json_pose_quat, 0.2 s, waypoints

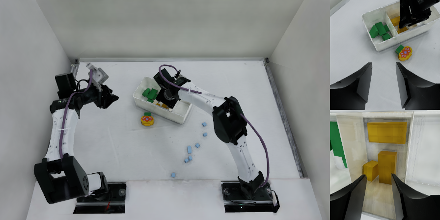R 414 39 69, 48 8 -87, -41 -86 -31, 40. L 346 252 243, 61 -71 -36, -75 -66 2, 41. Camera -173 42 969, 52 -1 -86, -1 -100 0
{"right": {"position": [0.414, 0.039, 0.069], "rotation": [0.105, -0.936, 0.245, -0.231], "gripper": 0.040}, "left": {"position": [0.346, 0.252, 0.243], "rotation": [0.242, 0.751, -0.337, 0.514], "gripper": 0.041}}

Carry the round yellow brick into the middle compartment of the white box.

{"right": {"position": [0.414, 0.039, 0.073], "rotation": [0.109, -0.935, 0.246, -0.231], "gripper": 0.046}, "left": {"rotation": [0.242, 0.751, -0.338, 0.514], "gripper": 0.040}}
